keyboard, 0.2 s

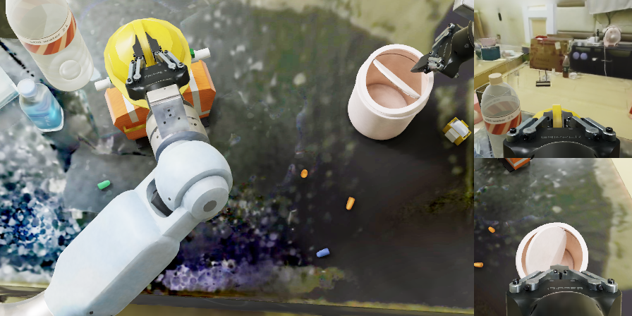R 316 1046 503, -36 93 11, 33 1 94, 0. L -146 895 484, -31 36 88, 94 1 33, 14. Camera 1231, 0 95 31, 100 0 0

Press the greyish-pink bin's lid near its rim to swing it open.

R> d7 r47 s1 i1 q1 z35 L> a19 r23 s23 i1 e4 x14
